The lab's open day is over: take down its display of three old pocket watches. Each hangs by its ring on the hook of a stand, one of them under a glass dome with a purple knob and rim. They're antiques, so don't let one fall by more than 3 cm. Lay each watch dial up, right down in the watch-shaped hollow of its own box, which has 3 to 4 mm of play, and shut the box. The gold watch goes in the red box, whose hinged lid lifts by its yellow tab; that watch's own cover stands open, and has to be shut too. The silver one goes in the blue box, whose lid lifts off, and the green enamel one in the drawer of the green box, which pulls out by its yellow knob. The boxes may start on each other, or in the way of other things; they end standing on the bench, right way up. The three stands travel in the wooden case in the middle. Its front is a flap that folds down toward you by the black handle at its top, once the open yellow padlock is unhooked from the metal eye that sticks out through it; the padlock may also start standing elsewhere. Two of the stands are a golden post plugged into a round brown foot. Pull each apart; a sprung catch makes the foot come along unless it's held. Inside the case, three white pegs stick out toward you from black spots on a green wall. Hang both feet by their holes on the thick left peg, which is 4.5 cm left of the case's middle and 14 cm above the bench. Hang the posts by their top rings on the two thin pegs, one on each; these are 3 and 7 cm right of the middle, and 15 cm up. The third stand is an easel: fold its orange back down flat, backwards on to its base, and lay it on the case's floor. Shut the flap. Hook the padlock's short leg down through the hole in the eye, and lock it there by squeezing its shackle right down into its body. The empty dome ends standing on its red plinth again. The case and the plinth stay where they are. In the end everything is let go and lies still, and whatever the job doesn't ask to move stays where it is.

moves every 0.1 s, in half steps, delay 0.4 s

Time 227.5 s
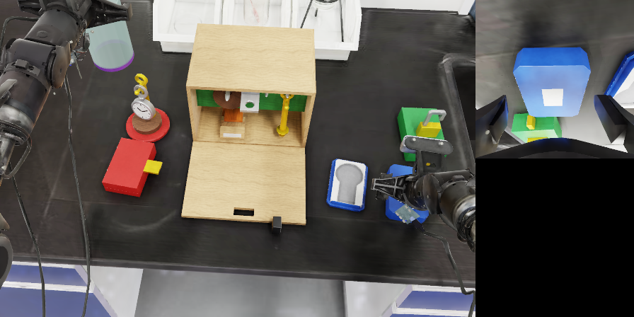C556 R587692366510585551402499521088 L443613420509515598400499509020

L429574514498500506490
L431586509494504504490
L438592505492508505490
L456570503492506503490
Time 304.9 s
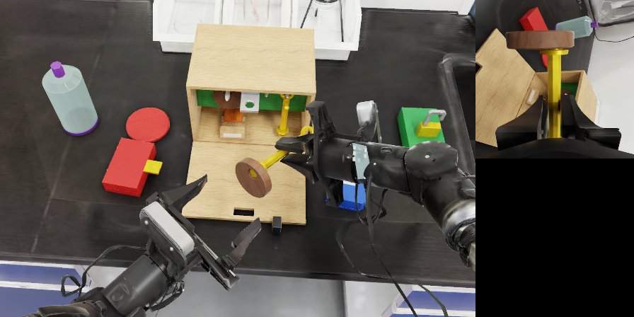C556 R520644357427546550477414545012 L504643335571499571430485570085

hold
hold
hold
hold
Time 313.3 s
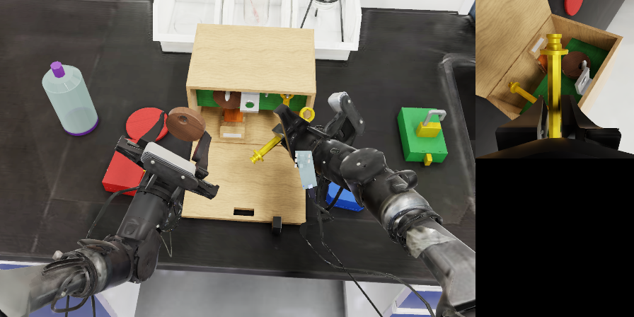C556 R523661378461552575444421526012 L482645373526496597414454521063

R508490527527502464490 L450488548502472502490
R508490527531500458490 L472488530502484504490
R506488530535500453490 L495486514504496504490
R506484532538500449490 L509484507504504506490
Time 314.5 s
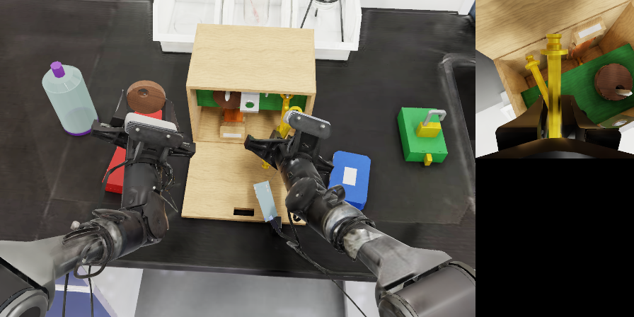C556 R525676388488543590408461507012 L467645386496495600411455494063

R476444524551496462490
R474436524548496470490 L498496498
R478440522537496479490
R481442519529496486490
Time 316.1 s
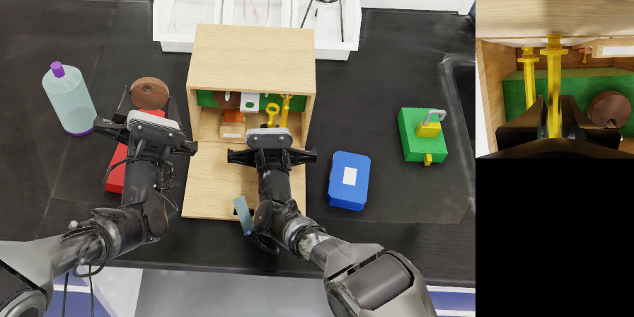C556 R521681398499517599400497499012 L468644386499494600411454496063

R500464500512500499490
R500472500508500499490
R498480500
R500484500
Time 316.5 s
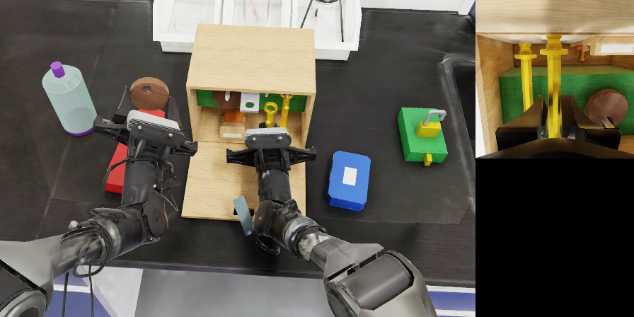C556 R520680398497514599400499497012 L468644386499494600411454496063

R500490500
R500496500
hold
hold
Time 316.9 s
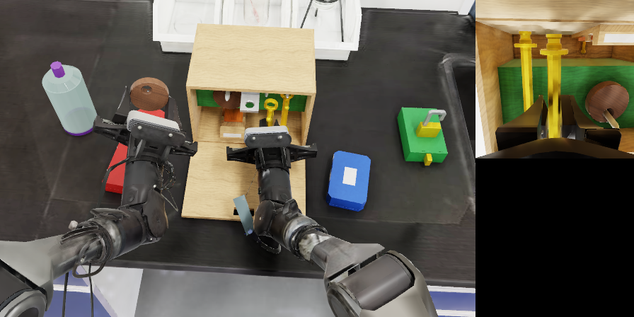C556 R520677399497510599400500497012 L468644386499494600411454496063

hold
R496504506
R495504510
R491506517502500498490
R492512521
R495518514
R497520508
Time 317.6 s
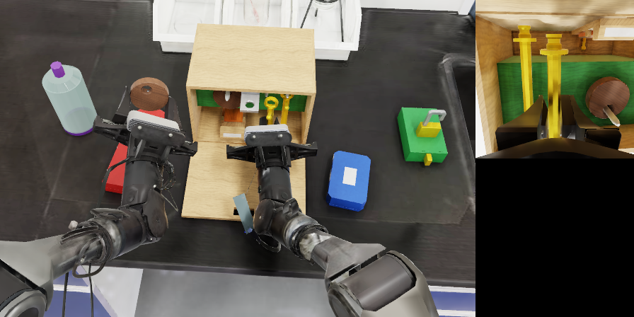C556 R520676399497509600400499497012 L468644386499494600411454496063

R498520506
R498520506
R498520504
R498520504
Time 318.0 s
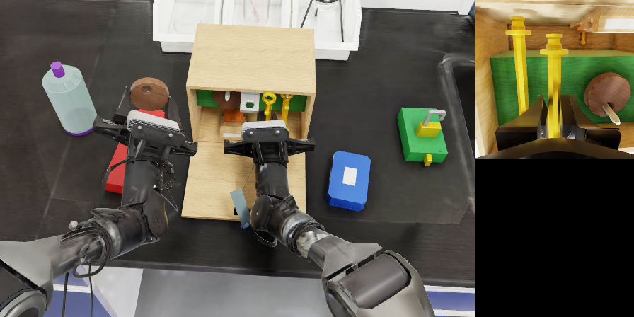C556 R519675401498507600400500498012 L468644386499494600411454496063

R498518504
R498516502
R498514506
R503506510
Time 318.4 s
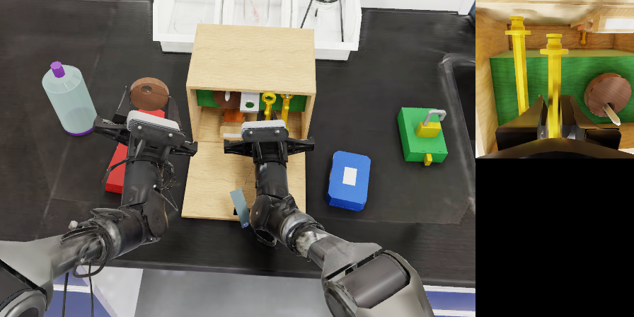C556 R519675401498506600400500498012 L468644386499494600411454496063

R505492514
R505484514
R505484514
R503486514
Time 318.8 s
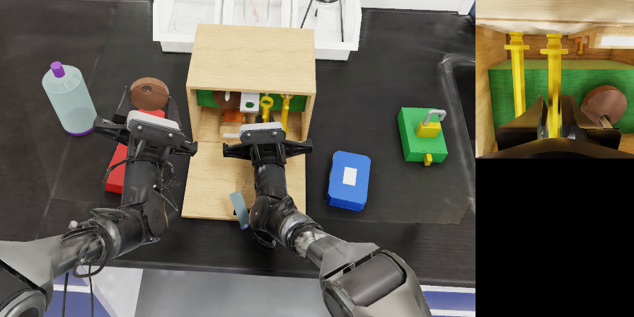C556 R518679402496511599400501496012 L468644386499494600411454496063

R503486510
R504488504
R504488500
R504488500
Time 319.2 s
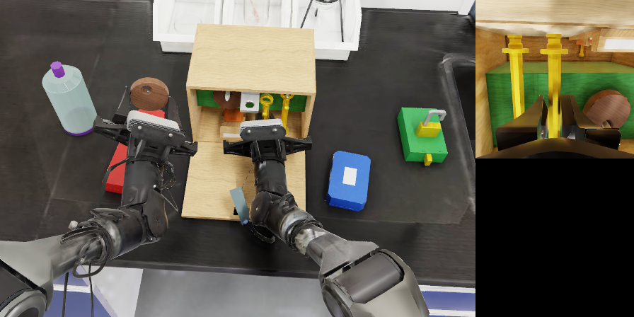C556 R518679404496510599400501496012 L468644386499494600411454496063

R504488500
R504488500
R504490500
R502490500
R502490500
R504492500
R502492500
R502492500
R502492500
R502494500
R502494500
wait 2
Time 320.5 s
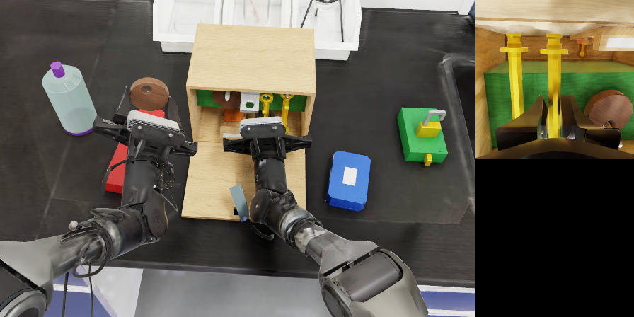C556 R519679405497510599400501497012 L468644386499494600411454496063

hold
hold
hold
hold
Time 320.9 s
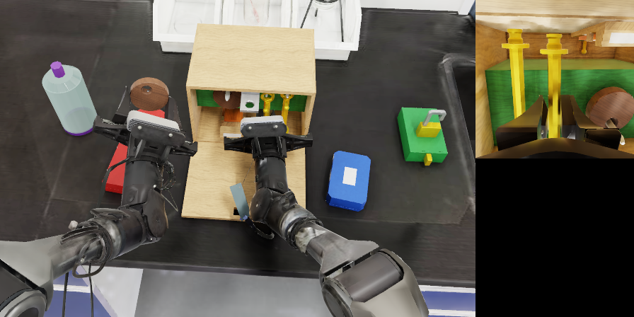C556 R519678405497509600400501497012 L468644386499494600411454496063

hold
R499500508
R499502516
R497500514
R497508516
R499510518
R502510520
R502510520
R502510522
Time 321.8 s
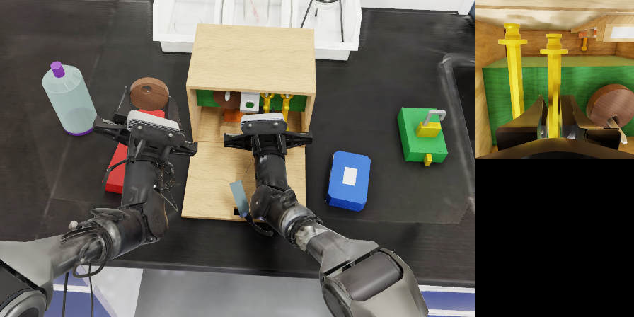C556 R519677406497508600400500497012 L468644386499494600411454496063

R500510520
R499510514
R499510508
R498510504
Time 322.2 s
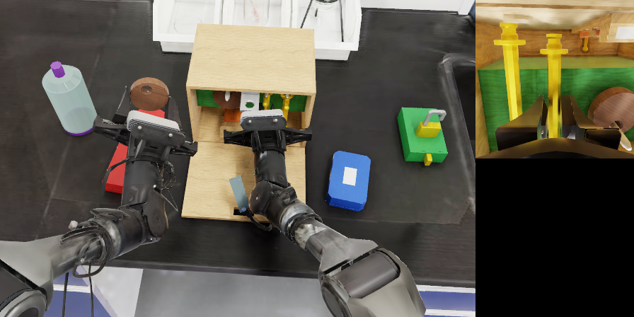C556 R519677409497508600400500497012 L468644386499494600411454496063

R498508504
R498508504
R496508502
R496506500
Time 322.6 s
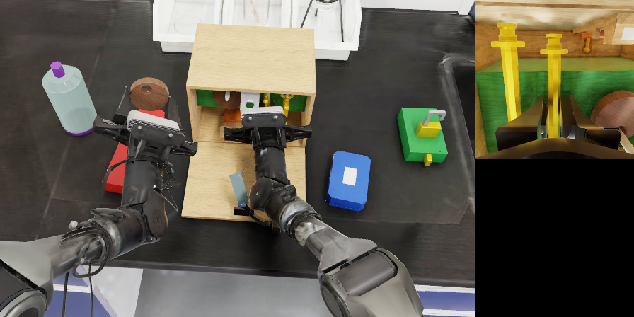C556 R519677410498508600400500498012 L468644386499494600411454496063

R498504498
hold
hold
hold
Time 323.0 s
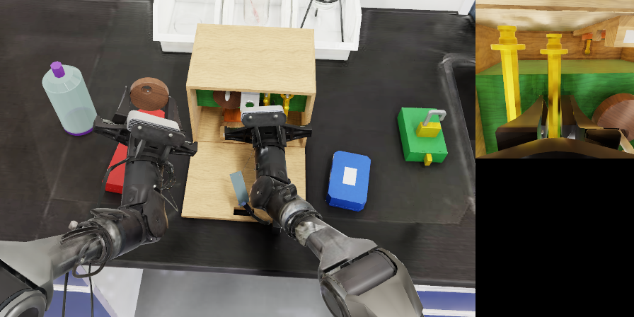C556 R519678411497509600400500497012 L468644386499494600411454496063

R498500498502500500516
R498500500502500500516
R500500500502500500513
hold
hold
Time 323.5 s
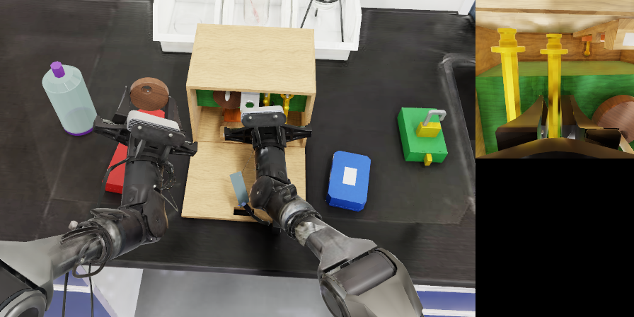C556 R519678411497509600400500497013 L468644386499494600411454496063

hold
hold
hold
hold
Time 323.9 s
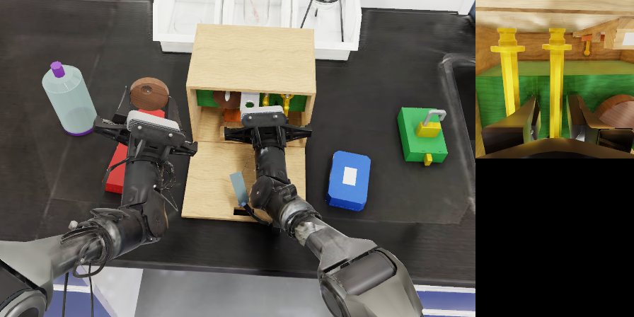C556 R519678411497509600400500497026 L468644386499494600411454496063

hold
hold
R500500472
R500500444
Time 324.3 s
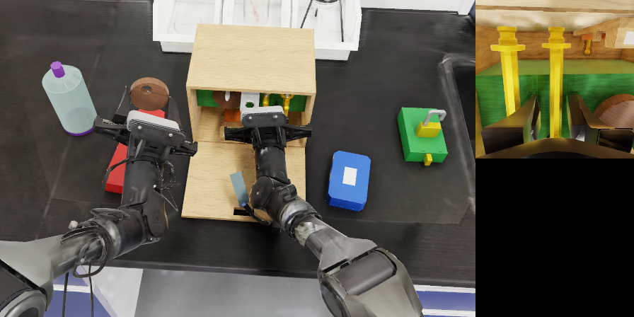C556 R519678411497508600400501497026 L468644386499494600411454496063

R502490422500498500500
R504468415504496500500
R501462440506496500500
R516450453506496500500 L527514508500504500490
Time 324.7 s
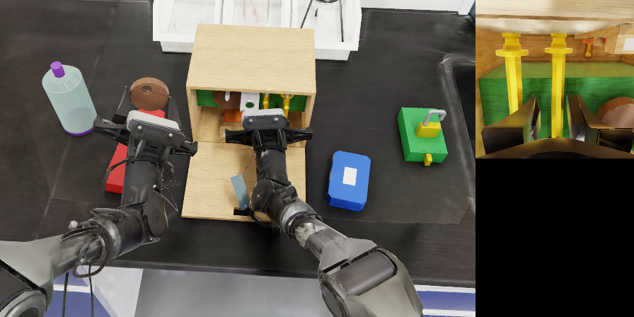C556 R521681408498510599400502498026 L468644386499494600411454496063

R537444459504496498500 L551528514500508500490
R553440456502496498500 L572540519500510502490
R544452473 L559532513500508500490
R553458480 L559530511500508500490
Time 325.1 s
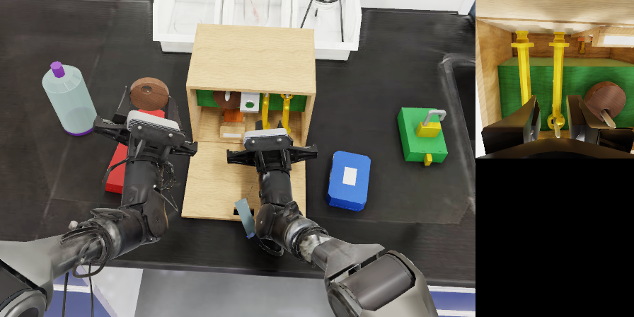C556 R520677397496509599400503495026 L468644386499494600411454496063

R563462481500502502500 L559528511502508498490
R576462476496502502500 L569532513502510498490
R563472483 L557526508502508498490
R563478481494504502500 L557528506502508498490
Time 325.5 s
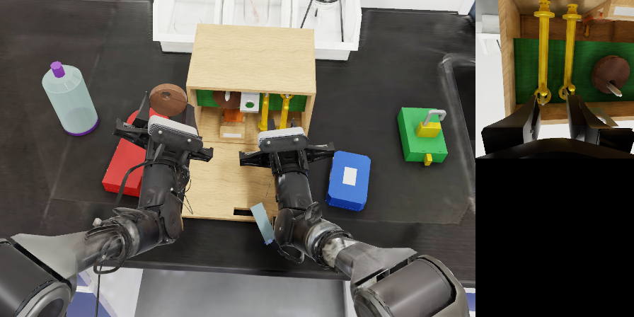C556 R526668391493508599400504492026 L476650389503496600412453500063

R567484479492504503500 L561528505502508496490
R578484474490504505500 L569532505504510496490
R565490481490504505500 L556522502504508496490
R564492477490506505500 L545518507504506496490
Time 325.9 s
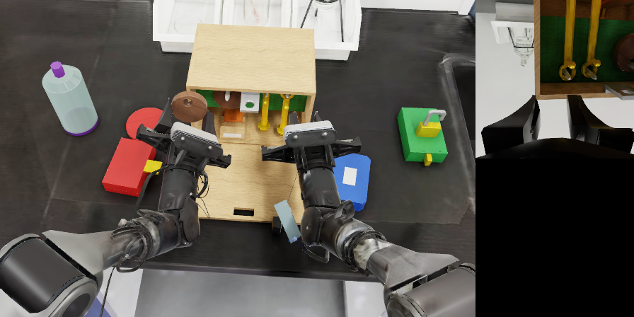C556 R536659388493507599400503493026 L485658390507497600413452505063

R568496471490506503500 L539514513504506496490
R579496464488508503500 L539514517504506494490
R564502473490506505500 L533508512504504496490
R562506469488506505500 L523502516502504496490
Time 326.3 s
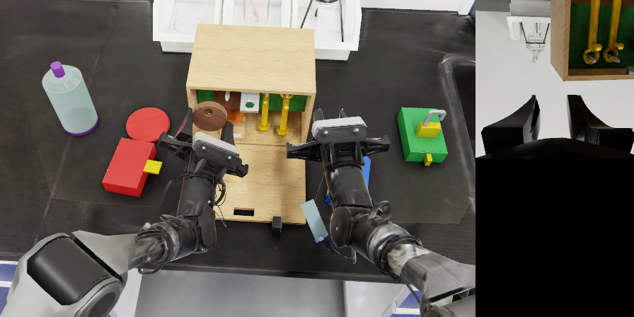C556 R546653384494509599400500494026 L494665391512497599413451509063

R565510463488508505500 L514494521
R575510454486510503500 L508492527
R562512465488508503500 L506490522
R559518463486508503500 L501490516
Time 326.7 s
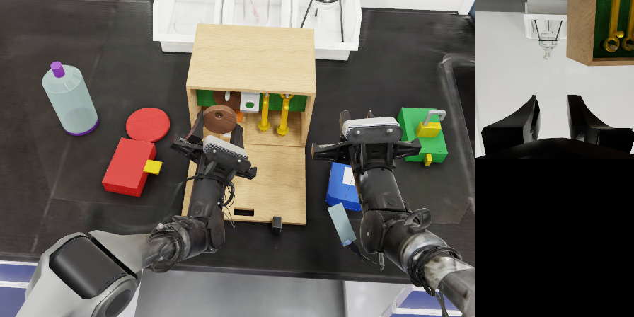C556 R556649379496511599400499496026 L497669393513497599413451510063

R563522457486510505500 L503486508
R569526453484510505500 L504484504
R559526461486510505500 L504482504
R552528474486510501500 L504482504
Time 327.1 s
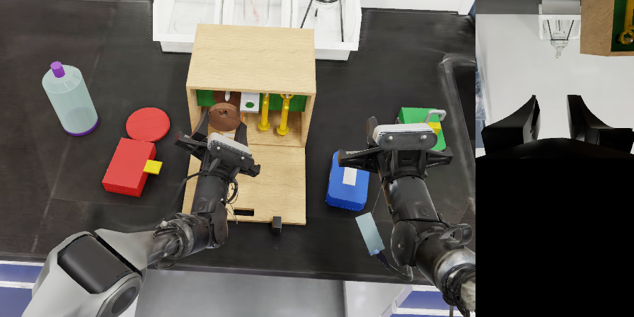C556 R566645372498514599400498498026 L499671396515497599413451511063

R547530482484510499500 L504484502
R547532488484510499500 L502488502
R541534491486508501500 L502490500
R536536493486506501500 L502492500
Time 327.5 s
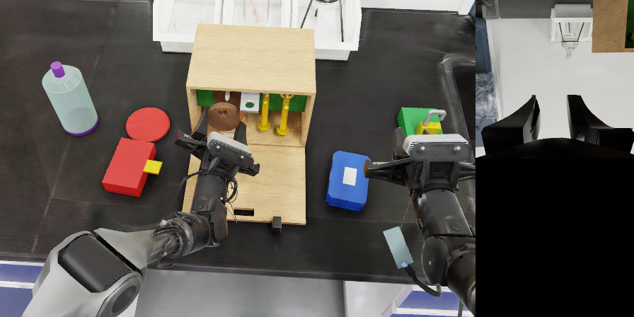C556 R573643365501517599400498502026 L499671396515497599413452511063

R530536496486506501500 L500494500
R528536496488506503500 L500494500
R528536498488508503500 L500494500
R528534498488508503500
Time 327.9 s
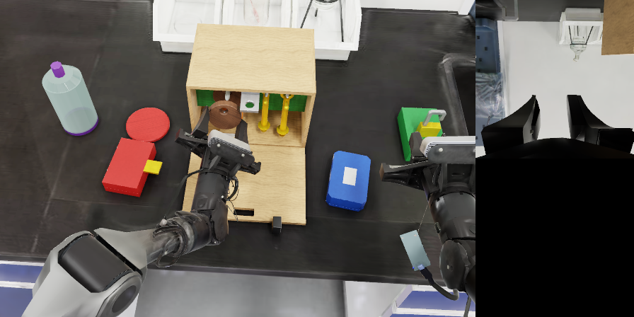C556 R580642362504520598400501504026 L499670397515496599413452511063

R526536498488508503500
R520536500490506505500
R514536503490506505500
R512536503490504505500
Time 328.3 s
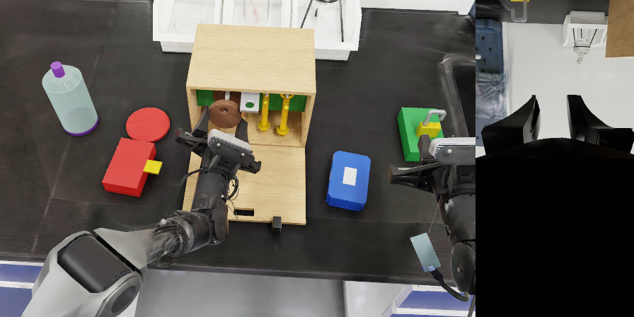C556 R582642361505522597400502505026 L499669397515496599413452511063

R510536503490504505500
R510536505490506507500
R508534505492504507500
R508528503494504504500
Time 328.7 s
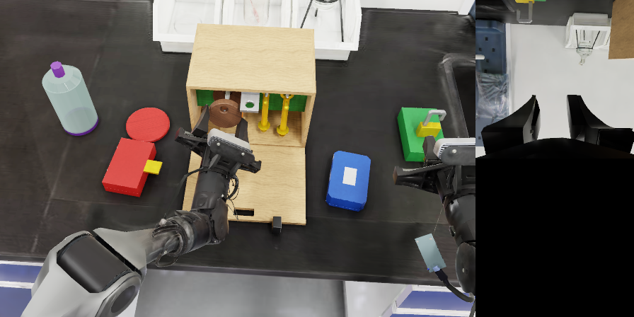C556 R584642361506523597400503506026 L499669397515496599413453511063

R506520502
R504508502
hold
hold
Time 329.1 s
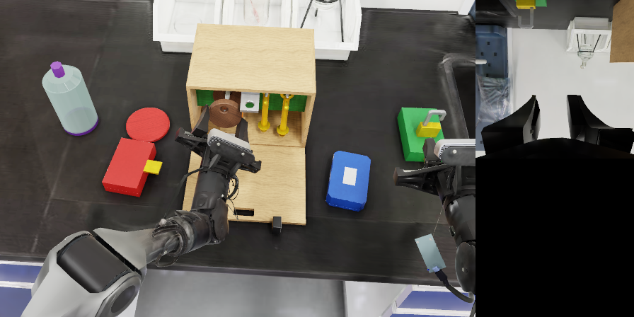C556 R584645361507526596400502507026 L499669397515496599413453511063

hold
hold
hold
hold
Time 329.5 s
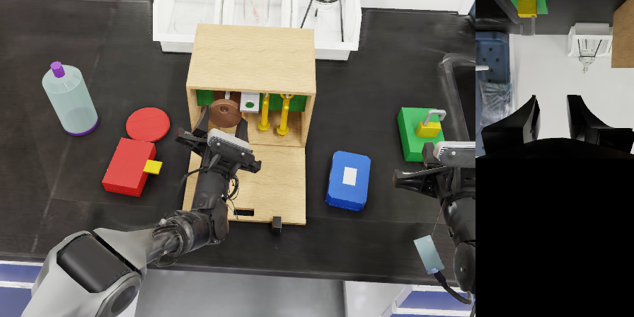C556 R585647361508527596400501508026 L499669397515496599413453511063

hold
L500504506500498498490
L501508512
L503512516498498496490
L501522518496496496490
L497524512494496498490
L494520506
L494516502
L496512502
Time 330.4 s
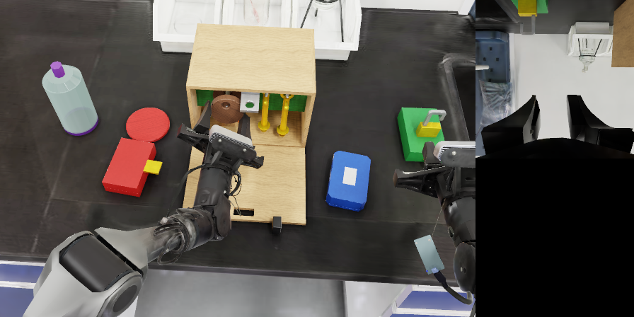C556 R585646361508526596400501508026 L500667398515494599412455511063

L496512502
L496510502
L498508500
hold
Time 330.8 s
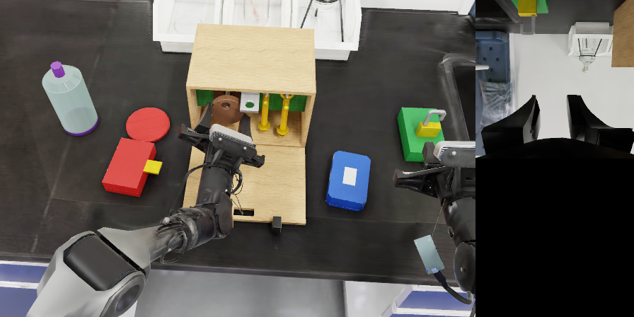C556 R585646361508526596400501508026 L500669399514496599411456510063

L500500504
L501500508
L501500512
L501500514
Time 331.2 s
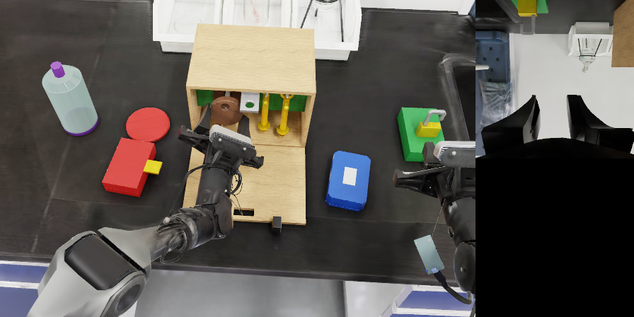C556 R585646361508526596400501508026 L500670400513497599411455510063

L501500514
L501500514
L501500510
L500498504
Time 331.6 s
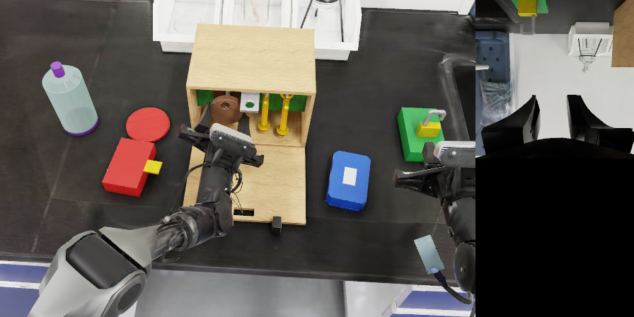C556 R585646361508526596400501508026 L500670401513497599411455510063

hold
hold
hold
L501498508
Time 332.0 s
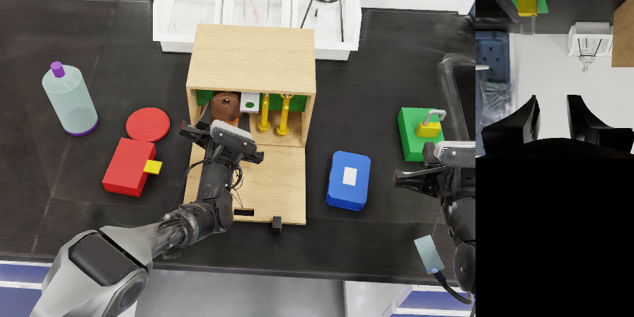C556 R585646361508526596400501508026 L500671403513497599411455510063

L501500514
L501500518
L501502518
L501502516
L501502518
L501502512
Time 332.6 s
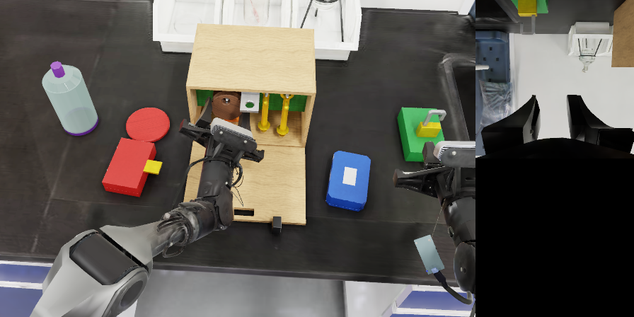C556 R585646361508526596400501508026 L500671404513497599411455510063

L499502508
hold
hold
hold
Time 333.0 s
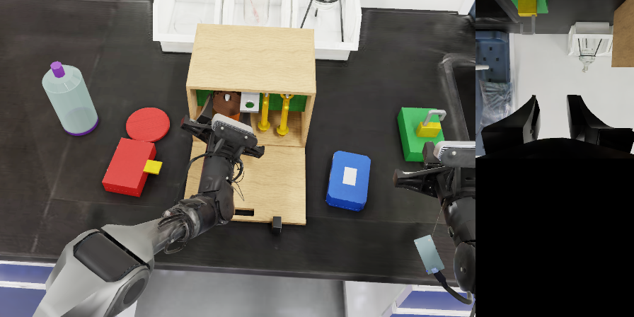C556 R585646361508526596400501508026 L501671407513496599411455510063

L500500500500500500514
L500500500500500500513
L500500500500500500511
hold
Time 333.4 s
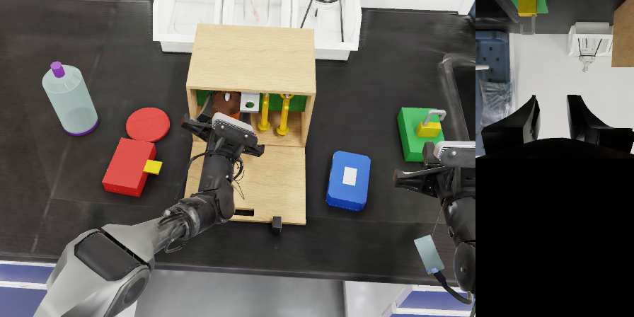C556 R585646361508526596400501508026 L501672407513496599411455510063

hold
hold
hold
hold
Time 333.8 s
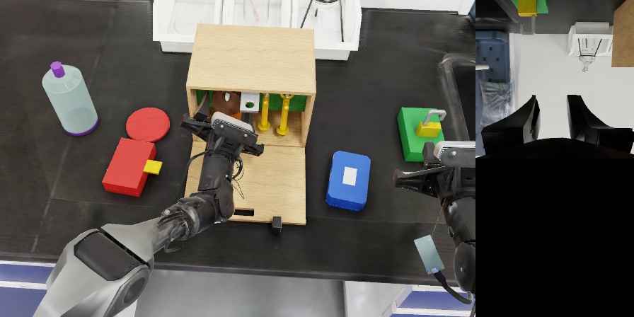C556 R585646361508526596400501508026 L500671408513496599411455510074

L500506472
L500510444498502500500
L477502434500502496500
L467486432501504492500
L445466462503506488492
L433458487501508484492
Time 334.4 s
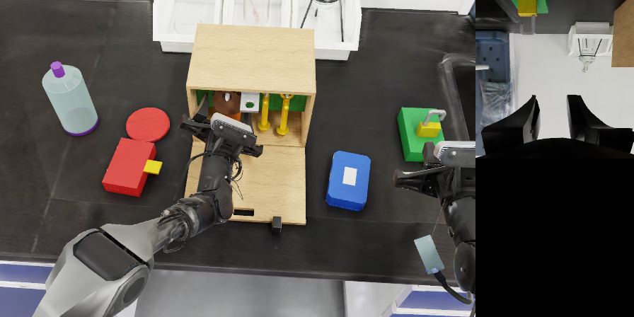C556 R585646361508526596400501508026 L499673405512498599411454510074

L420458506499508482500
L436474509499504486500
L438486503495506488494
L434492497491506489494
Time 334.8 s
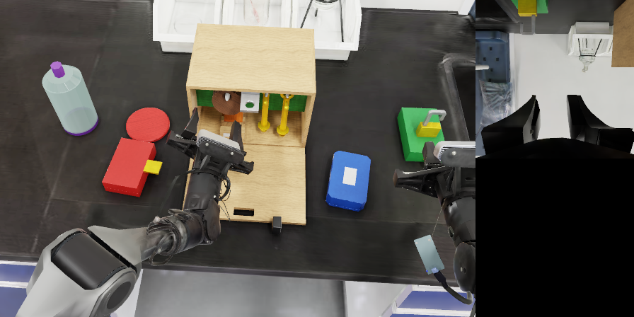C556 R585646361508526596400501508026 L493669397515498599410459513067

L425490494489508485500
L440492497491504489500
L435494495491504487493
L429500493489506485493
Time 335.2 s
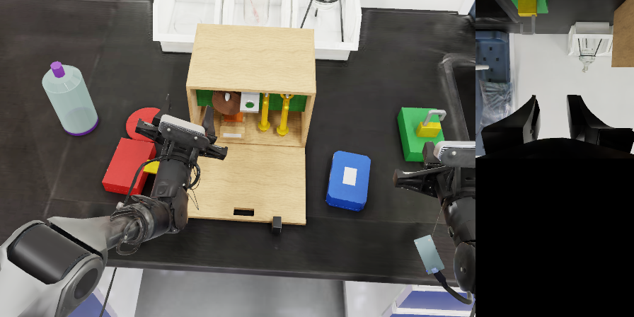C556 R585646361508526596400501508026 L481663399516498599407467515061

L421502492486508481500
L435504495489504485500
L434506501487502485500
L430508505485504485500
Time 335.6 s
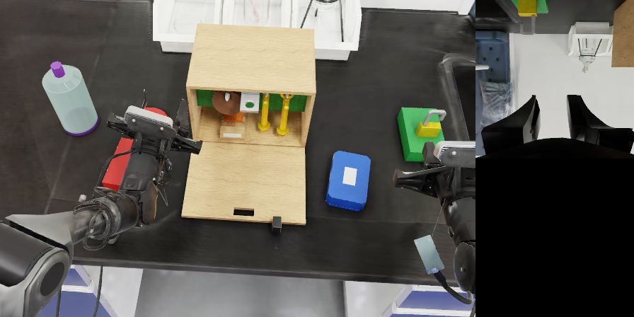C556 R585646361508526596400501508026 L470659398519500598405475518055

L420510506483504481500
L434512505487502485500
L433514511487500487494
L427516518485500489494
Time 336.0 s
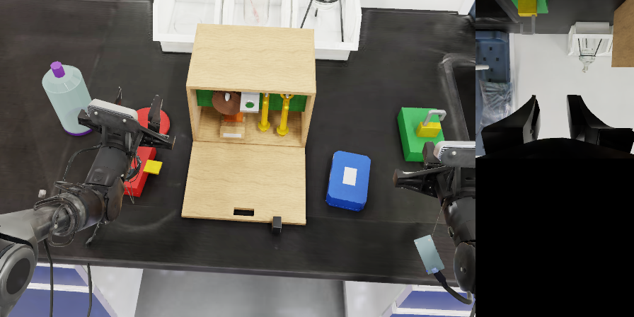C556 R585646361508526596400501508026 L459657399521504598404484522055

L420514524483500487500
L433508521489496489500
L434506523491494489500
L428508528489492491500
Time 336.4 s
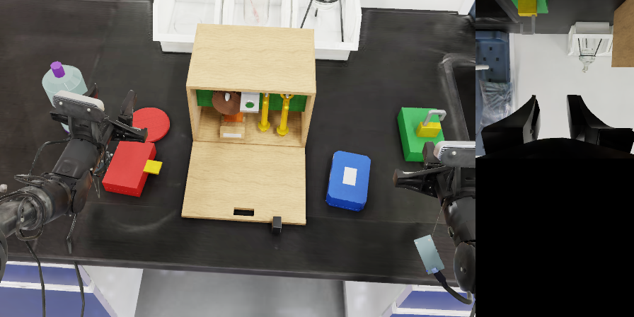C556 R585646361508526596400501508026 L449656400523508597403491523051

L422508530489492491500
L432516525489492493500
L439524521489492493500
L447526516489492493500
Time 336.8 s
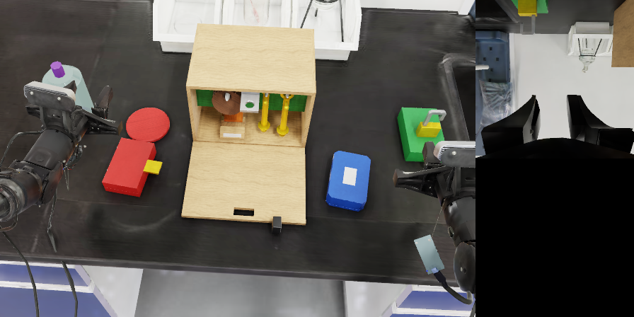C556 R585646361508526596400501508026 L438656403523513597403495524049

L451524516489492493500
L457520513491492493500
L459520511493492492500
L467520509493492492500
